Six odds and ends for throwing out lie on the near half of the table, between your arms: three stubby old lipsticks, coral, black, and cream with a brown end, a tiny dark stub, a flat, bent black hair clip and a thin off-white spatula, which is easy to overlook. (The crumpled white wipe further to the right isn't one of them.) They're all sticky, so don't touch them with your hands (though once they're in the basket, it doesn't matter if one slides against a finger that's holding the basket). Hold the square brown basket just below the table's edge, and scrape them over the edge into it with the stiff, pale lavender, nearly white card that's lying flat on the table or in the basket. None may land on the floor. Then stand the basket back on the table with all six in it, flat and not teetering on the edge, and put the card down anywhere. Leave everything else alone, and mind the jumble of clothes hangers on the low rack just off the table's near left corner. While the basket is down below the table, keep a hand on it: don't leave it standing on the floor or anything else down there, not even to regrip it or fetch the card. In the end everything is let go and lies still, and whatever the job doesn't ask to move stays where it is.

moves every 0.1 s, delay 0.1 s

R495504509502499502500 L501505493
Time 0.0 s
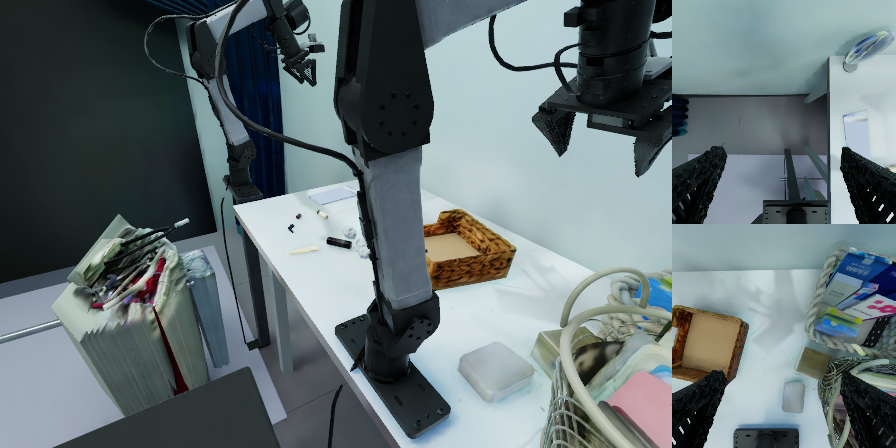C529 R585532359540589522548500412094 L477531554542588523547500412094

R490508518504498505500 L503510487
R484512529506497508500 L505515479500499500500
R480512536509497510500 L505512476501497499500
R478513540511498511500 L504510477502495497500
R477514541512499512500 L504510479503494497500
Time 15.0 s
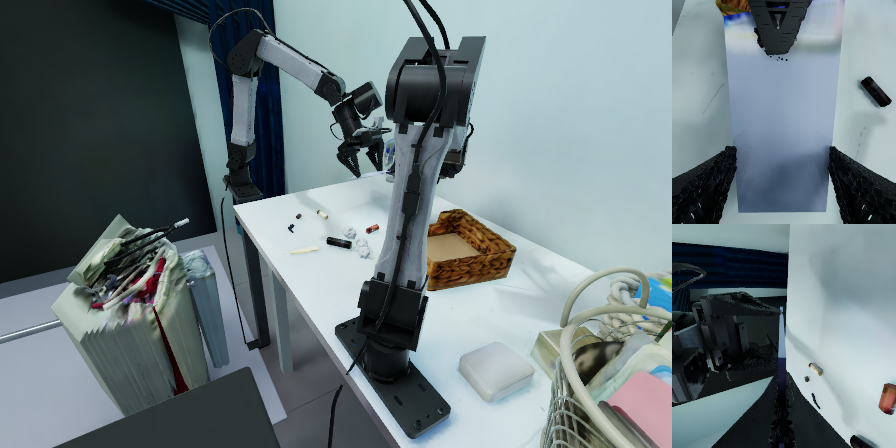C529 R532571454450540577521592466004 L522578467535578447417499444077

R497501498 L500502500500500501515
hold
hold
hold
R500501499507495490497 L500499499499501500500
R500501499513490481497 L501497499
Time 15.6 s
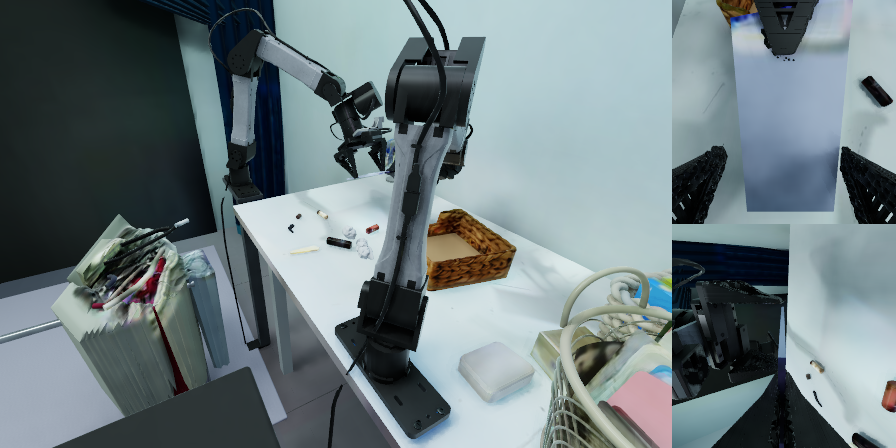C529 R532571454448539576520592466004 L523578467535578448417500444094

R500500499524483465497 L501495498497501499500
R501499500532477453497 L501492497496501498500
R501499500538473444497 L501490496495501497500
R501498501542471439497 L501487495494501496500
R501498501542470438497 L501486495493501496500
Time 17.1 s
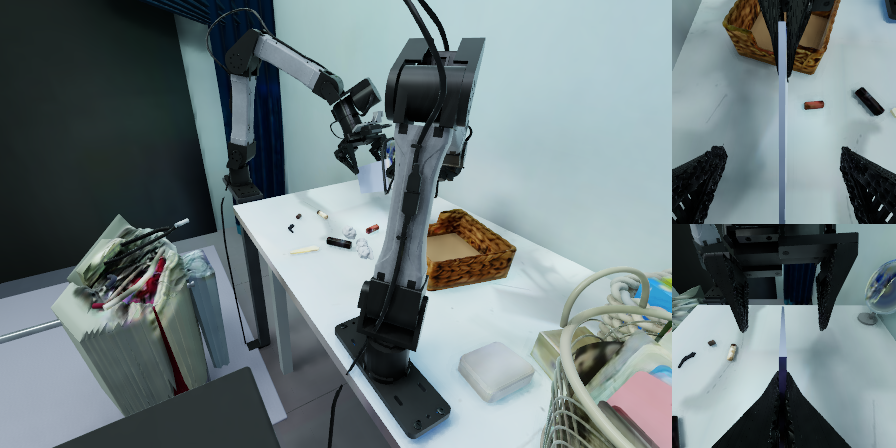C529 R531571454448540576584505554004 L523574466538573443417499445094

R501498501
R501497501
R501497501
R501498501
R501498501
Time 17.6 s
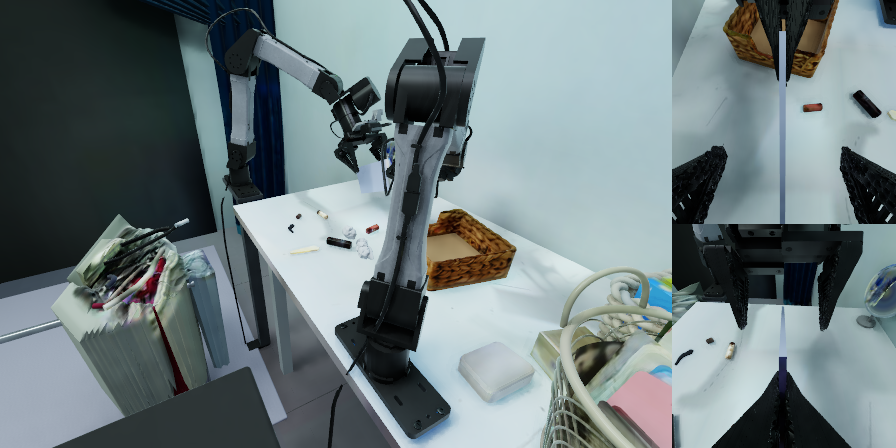C529 R531571454448540576583502555004 L523574465538572442416499445094

R501498501
R501498501500501500504 L500506500501500500494
R501498501 L500511499501500500494
R501498501 L500510499501500500487
R501498501 L501507499500500500487
R501498501 L503503499500500500487
R501498501 L502503499501500500487
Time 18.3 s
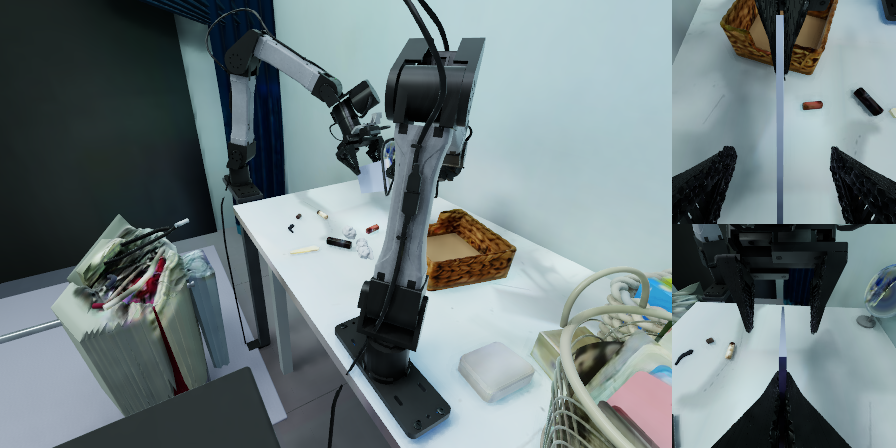C529 R531571454448540576583502555004 L523575466538572442416499445076

R501498501 L501504499501500500487
R501498501 L501503499501500500487
R501498501 L501503499501500500487
R501498501 L501504500501500501487
R501498501 L501504500501500501487
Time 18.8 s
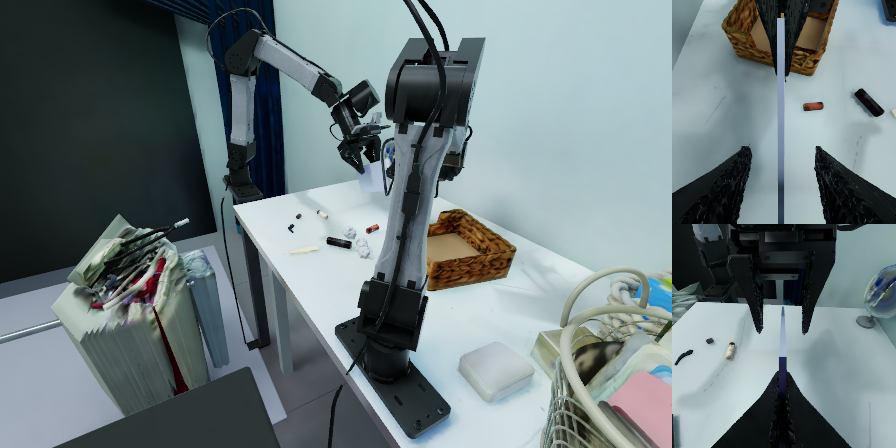C529 R531571454448540576583502555004 L523575465538572441416499445054

L501504500501500501487
L501504500501500501487
L501504501501499501487
L501503501501499501487
L501503501501499501487
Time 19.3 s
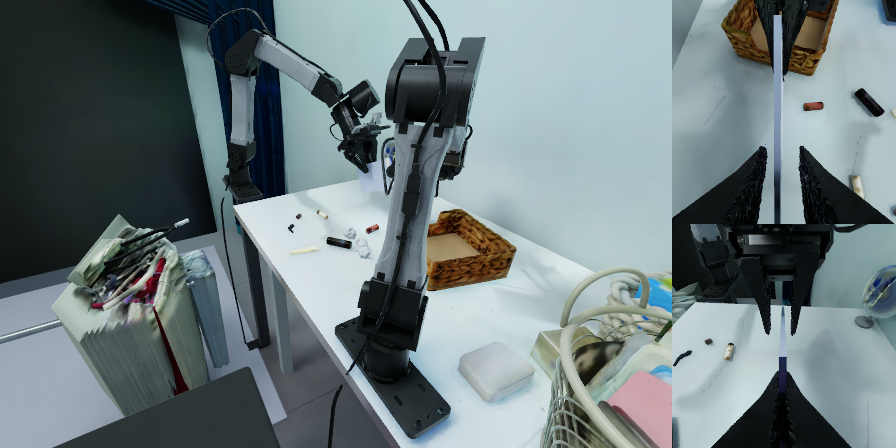C529 R531571454449540576584502555004 L523576465538572442416499445026

L501502501501499500487
L501501501500499500489
L501500501500500500492
L501500500500500500495
hold
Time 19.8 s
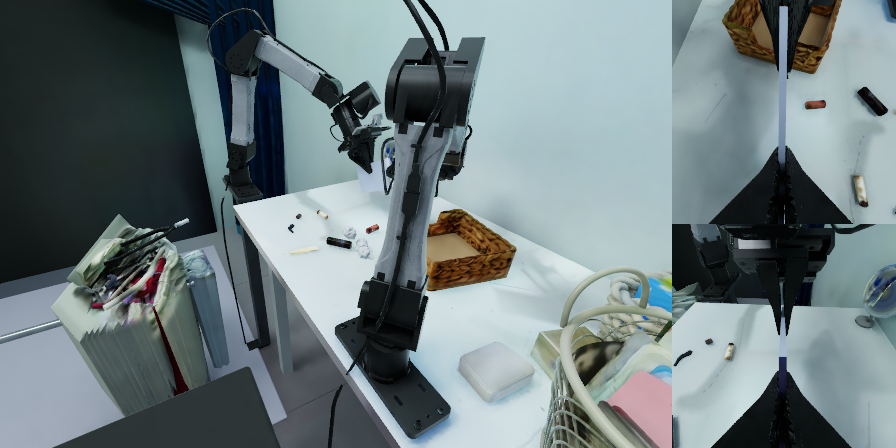C529 R531571454449540576584502555004 L523576466538572443417499444004

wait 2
L500499499500501500504
R500500499500500500522
R500500500500500500522
R500500500500500500514
L500496499
L500496499
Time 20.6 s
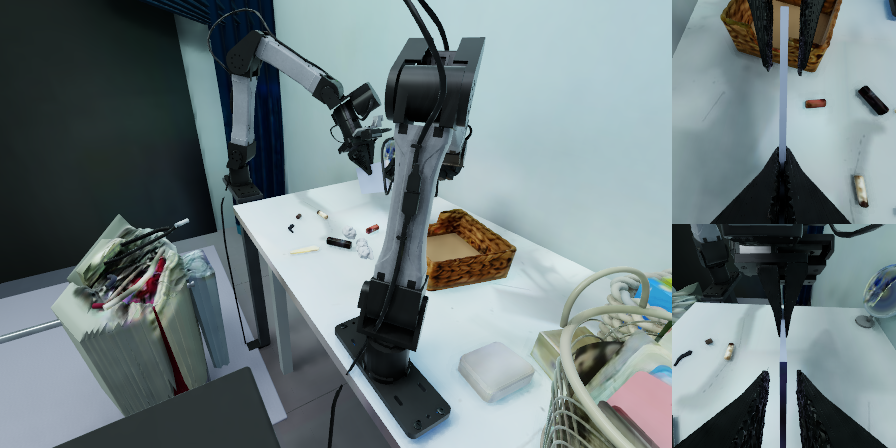C529 R531571454449540576584502555025 L523577466537573443417499444004

L500496500
R506495490500500500511 L495496506
R513490480500500500511 L491496512
R514490467496501498512 L485497517
R514492457492502496506 L479497522500500501500
R506503450486502495505 L472498523502501502500
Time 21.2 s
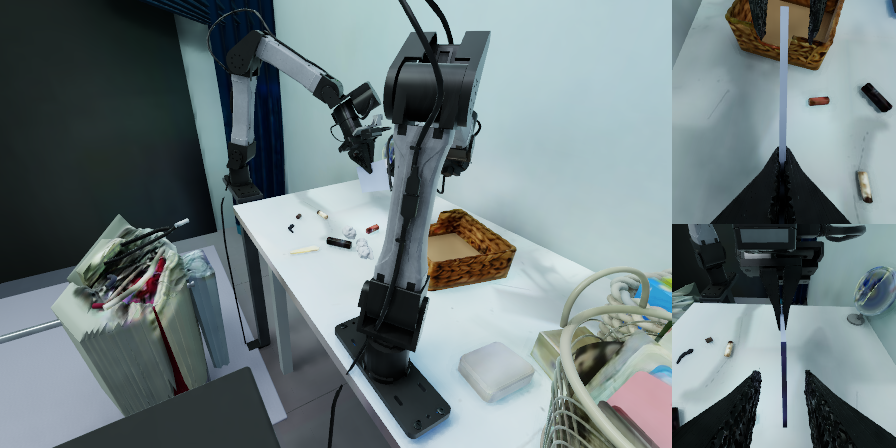C529 R535567450452541577585501552039 L523577469538573443417500444004

R500516446480503494500 L468500521503501504500
R500527444475505493500 L466503520505502506500
R502532441472507492500 L464506520507501508500
R503534439471507492500 L463508520510501509500
R503534438470508492500 L462510521512500510500
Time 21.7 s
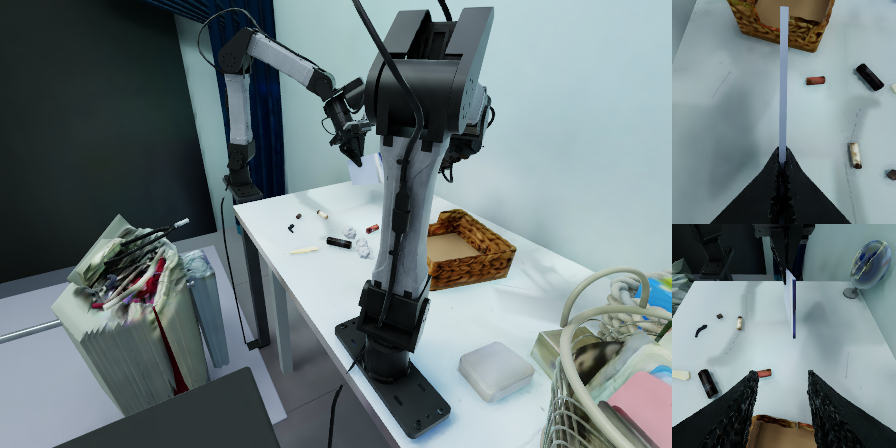C529 R537563434462558572588501547042 L516575476536576446417500444004

R503533437470508492500 L462511524513499511500
R503533436470508492500 L461512526514499511500
R503532435470508492506 L461512527514498511500
R503530436471507492506 L462511527515498511500
R501527449477505495500 L468510522512499509500
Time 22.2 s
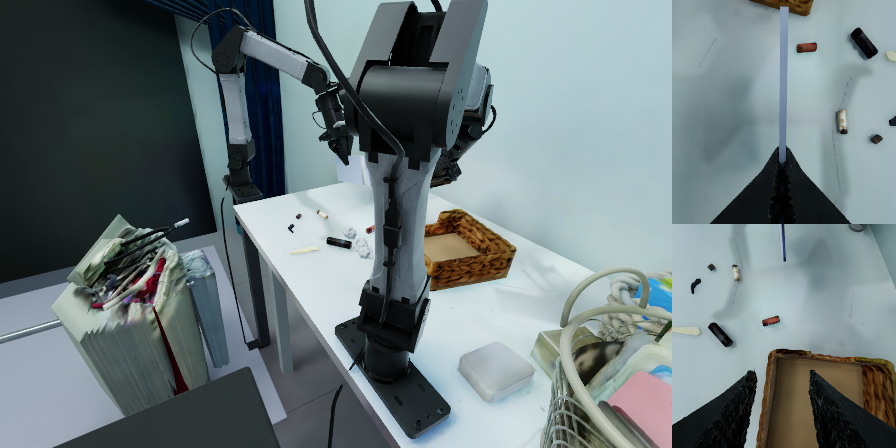C529 R538567417477579556593501536046 L507576482529585456416500445004

R501526453478504495500 L470511521511499509500
R501526456479504496500 L471510520510499508500
R500525457480504496500 L472508520510498507500
R499522463484503498500 L475507517509498506500
R497523470486502499500 L476507515508499506500
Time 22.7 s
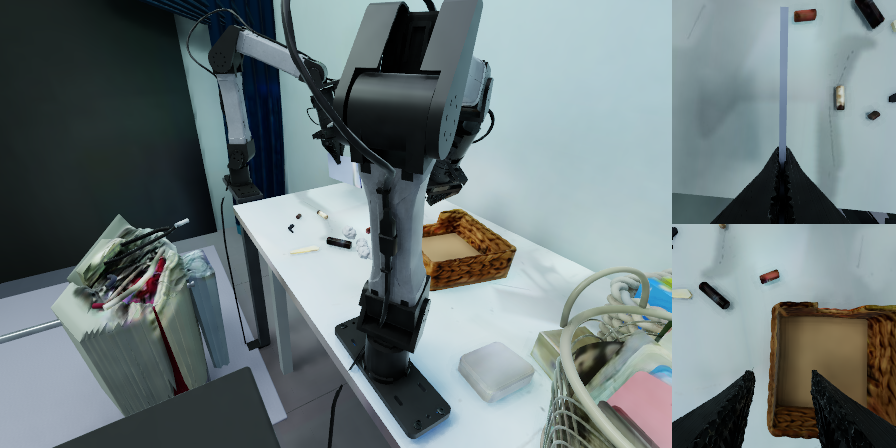C529 R540571406487589543595499531048 L502577486524590463416500445004

R497525476489501500500 L478508514507499506500
R497526479490501501500 L479508513506499506500
R496524481491500501500 L480507512505499505500
R497521485493500501500 L481506512505499504500
R498520486494500500500 L481506512505499504500
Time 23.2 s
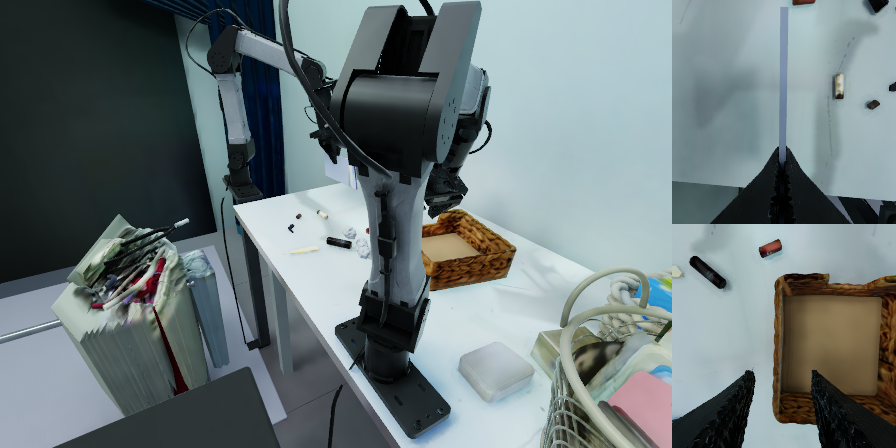C529 R540575400490593536596500529048 L499577488521592467416500445004

R498520487494500500500 L481507511505498505500
R499517489495500500500 L481507511505498505500
R499514491496500500500 L482507510505498504500
R499512492497500500500 L483507509504499504500
R499512492497500500500 L484506509504499504500
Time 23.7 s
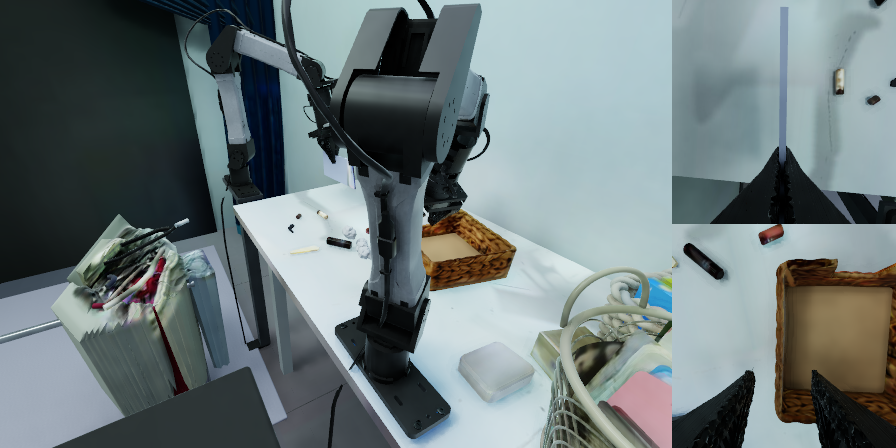C529 R540578399490594533596500528048 L498577489521593469417500445004

R498511492497500501500 L484506508504499504500
R498511492497500501500 L485506508504499504500
R499509493497500501500 L487505507503499503500
R500505496 L492503505
R501502498 L496502503
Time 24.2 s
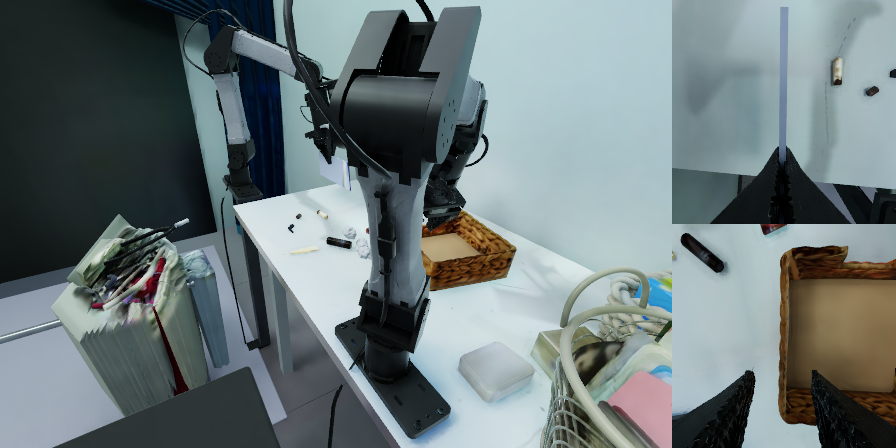C529 R539580397489594531596502528048 L496578491519594472417500444004

R501502499
R501502499
hold
hold
hold
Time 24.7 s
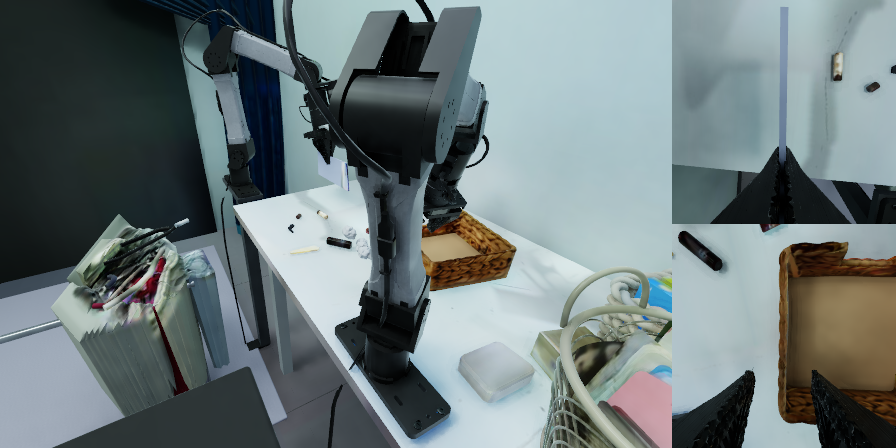C529 R539581397489595531596502528048 L494579492518595473417500444004

hold
R499511503
R498520506
R497530509500501500500
R497534513
R497535517501501500493
R497534520502502499493
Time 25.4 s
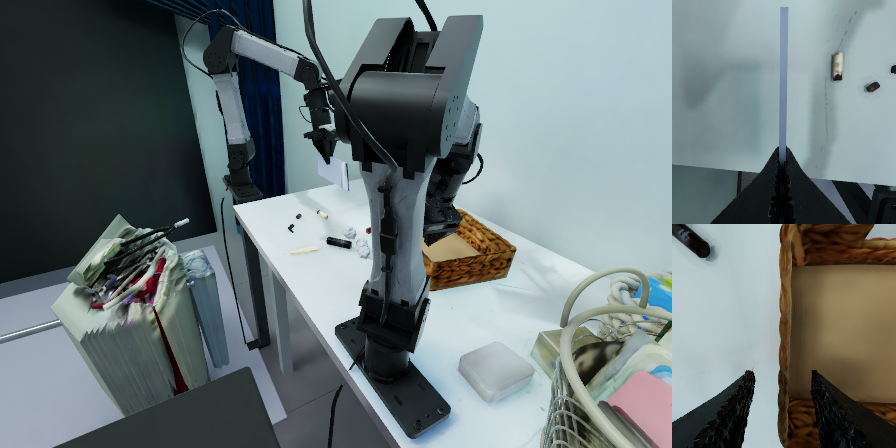C529 R539590397489595529596502528047 L494579492518595473417500444004

R498532521502502499490
R498530520502502499493
R500519516502502499481
R500509512503502500485
R499502509502502500492
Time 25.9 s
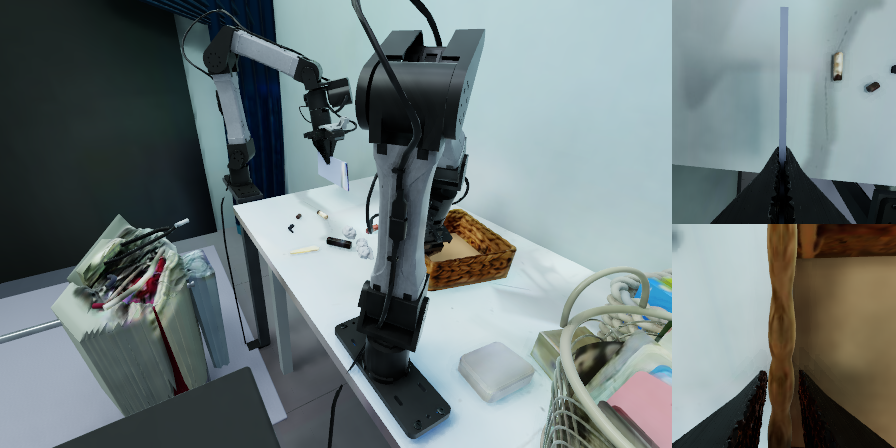C529 R538602401490595529596502528025 L494579492518595473417500444004

R498501506
R496502503
R496502503
R496503502499501501479
R498502501499501501480
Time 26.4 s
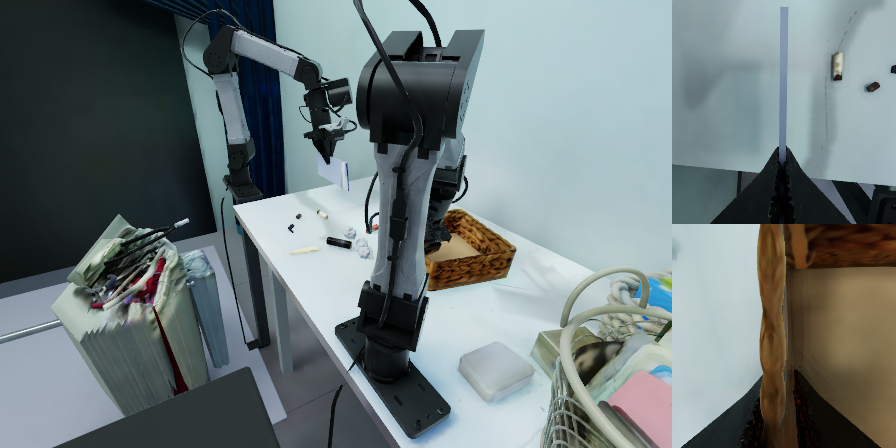C529 R538602403490595531596501527014 L494579492518595473417500444004

R499501501500501500494
R497501497499501503500
R497502497499501503500
R497501497499501503500
R496489497499501503496
R496476497499501503496
R493463502
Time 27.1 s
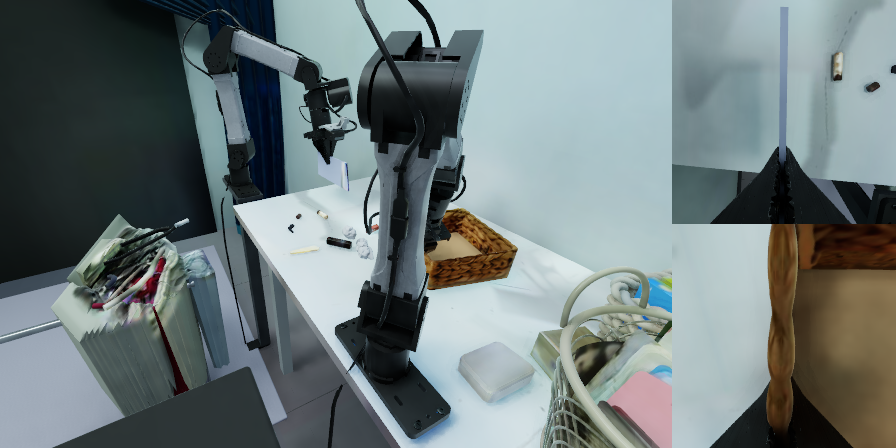C529 R539602404492595531596499527004 L494579492518595473417500444004

R491452505500499502496
R486453516502495499496
R480457527505492498496
R476465533506490497496
R476472535505491497496
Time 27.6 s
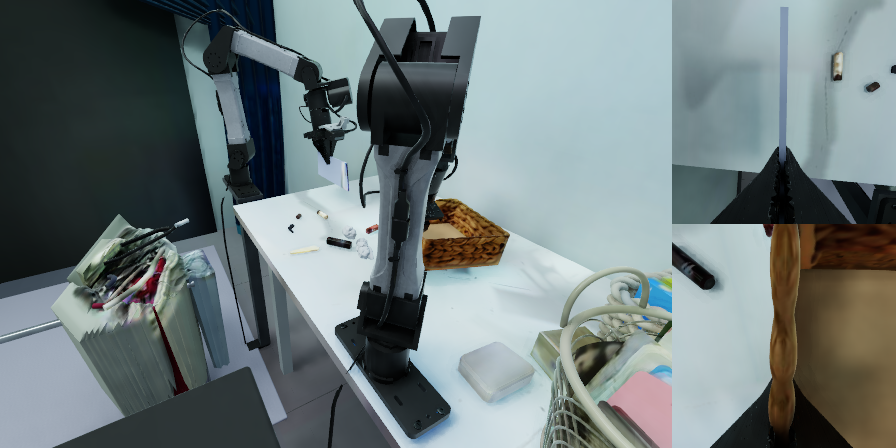C529 R533592406487596526596505528004 L494579492518595473417500444004

R477477537504492497496
R478479539504492497496
R478478539504492496496
R478477538505492495496
R474478534505492495496
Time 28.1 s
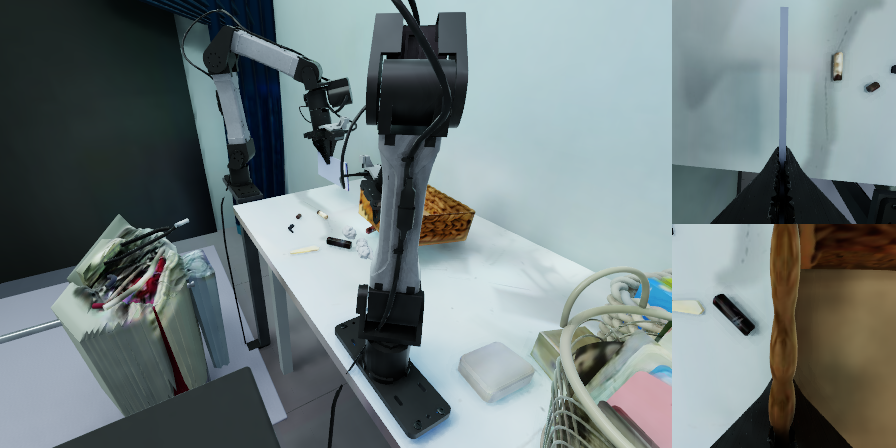C529 R520587419482595525592507539004 L494579492518595473417500444004

R472479529505493495496
R469481521505494495496
R468482516505495495496
R467483508505497495496
R468483504506498495496
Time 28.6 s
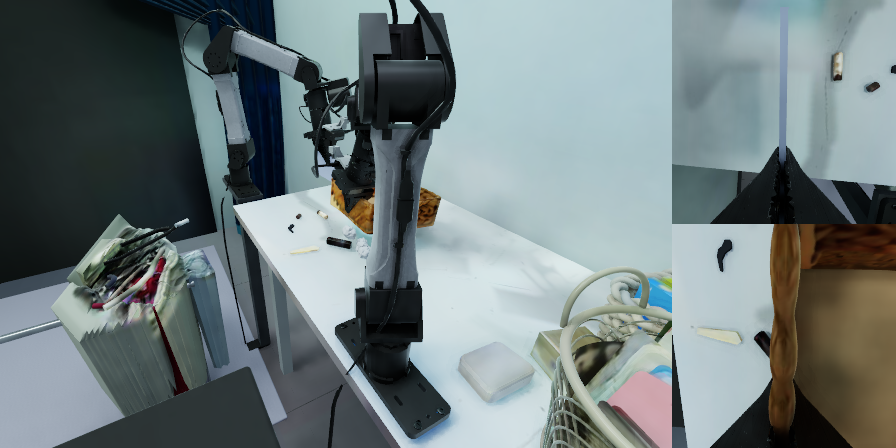C529 R504584425479595522587508548004 L494579492518595473417500444004

R469484499506499495496
R470484495507500495496
R470484492508501495496
R471484489509502495496
R471481490510502496496
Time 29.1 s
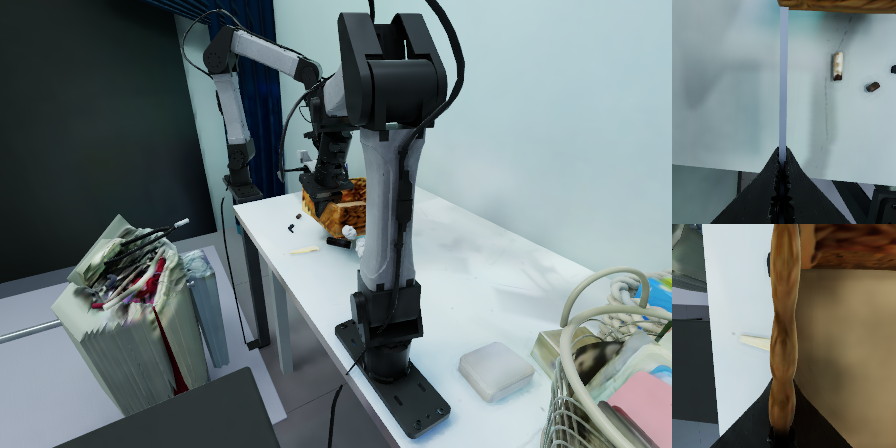C529 R487585420480596517586509550004 L494579492518595473417500444004

R471478494512502497496
R470478496512503498496
R469480496512503498496
R468481496512503498496
R468481497512503499496
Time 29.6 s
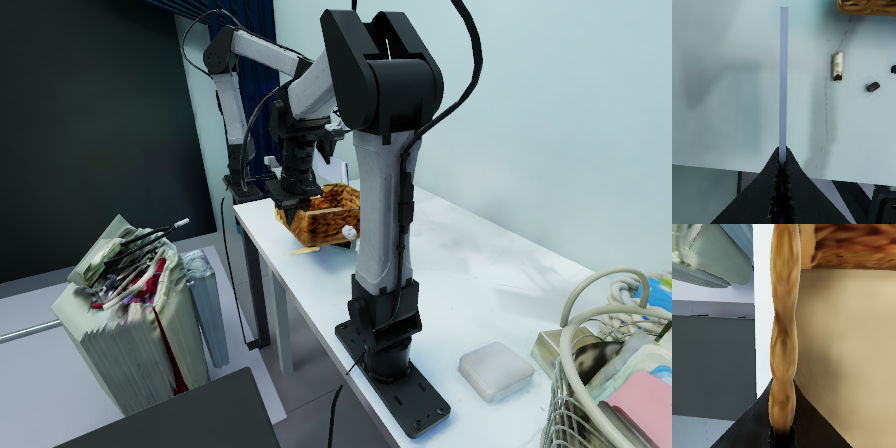C529 R472585410483597516586507551004 L494579492518595473417500444004

R467481498513503499496
R466481500513503500496
R464481502513503500496
R462482504512503500496
R460482506512503500496
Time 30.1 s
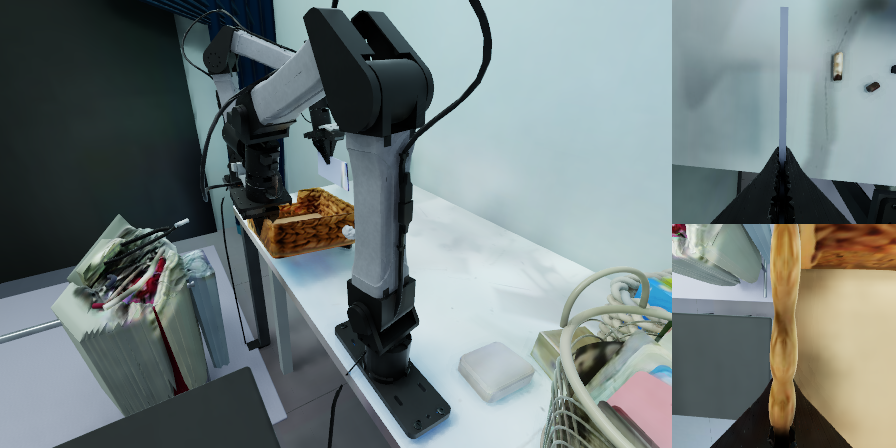C529 R458585401484597517586505551004 L494579492518595473417500444004

R459484505512502500496
R460485503511502500496
R460485502511502500496
R460485502511503501496
R461485500510502500496
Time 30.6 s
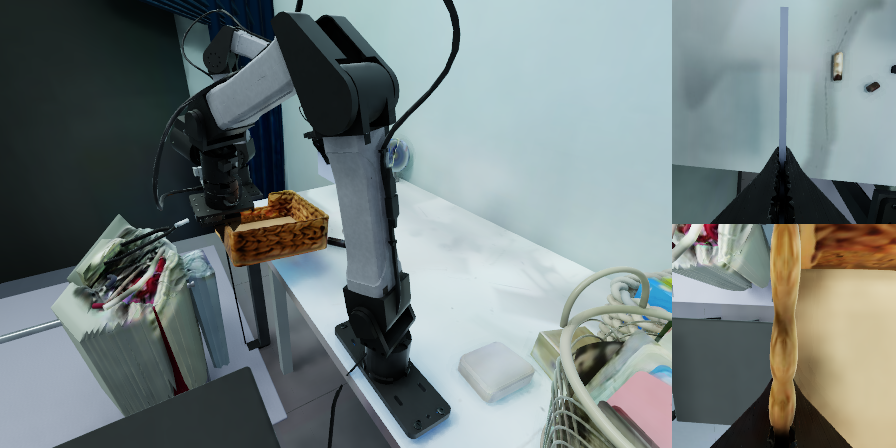C529 R441586395484597519586504551004 L494579492518595473417500444004

R461486499510502500496
R461486499509502499496
R463487498509502499496
R464487497509502499496
R465490496509502499496
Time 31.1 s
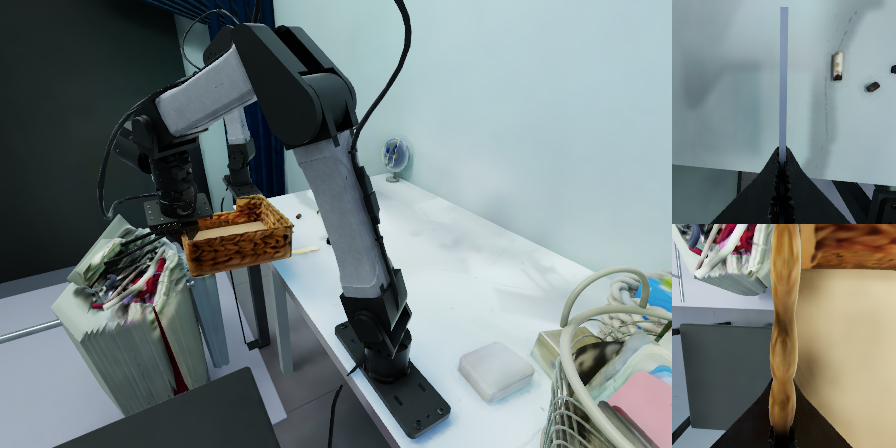C529 R424586389483596520586504550004 L494579492518595473417500444004

R465492497509502498496
R470503501509501498496
R477513504509501498496
R488522510509501499496
R490526516509501500496
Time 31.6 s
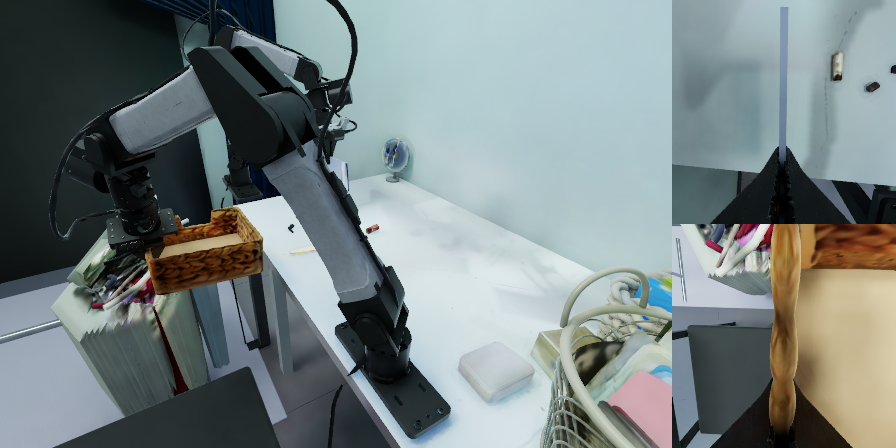C529 R412592383486597520587502549004 L494579492518595473417500444004

R491529519510500502496
R492534520510499502496
R492536520510499502496
R491535521510499502496
R489533521510499503496
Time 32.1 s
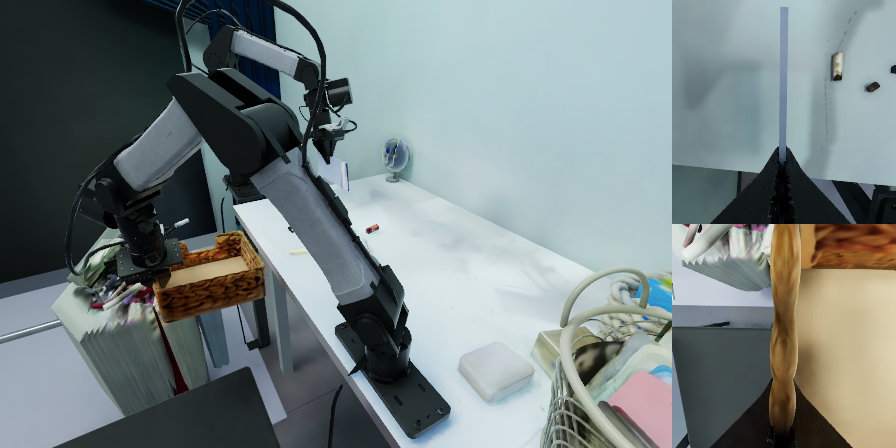C529 R412609383488597519587501548004 L494579492518595473417500444004

R489533521510499503496
R490534522510499503496
R491534522510499503496
R495527532510499503496
R499519542510499502496
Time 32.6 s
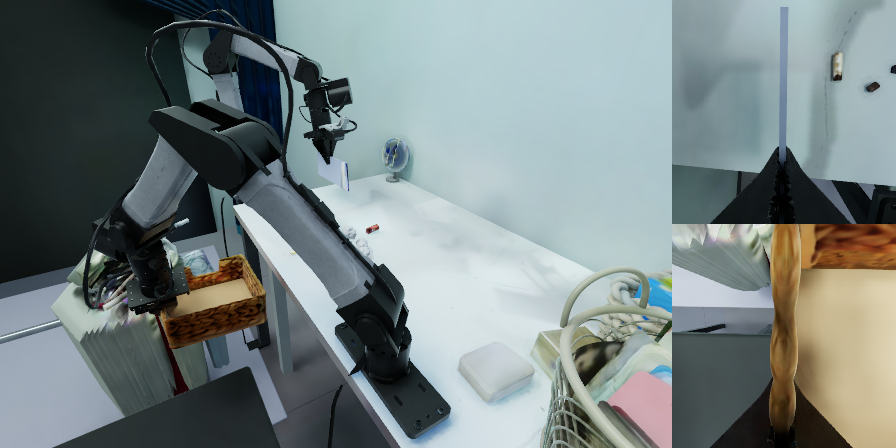C529 R410626384488597520588501548004 L494579492518595473417500444004

R503506554510498502496
R506497559509497502497
R501491547509496502496
R495489541508494502496
R489489536508493502496
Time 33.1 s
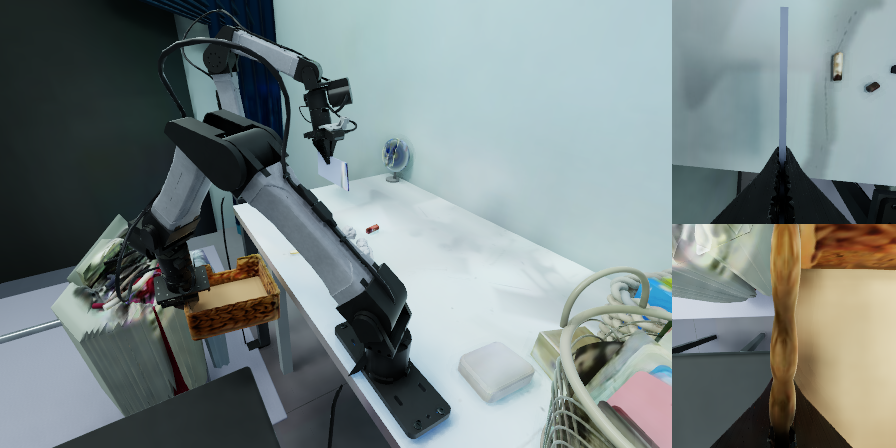C529 R415632396489597522590501544004 L494579492518595473417500444004

R487489536508493502496
R490489532507494501497
R493490531507495501496
R494490528507495500496
R494491525506495499497
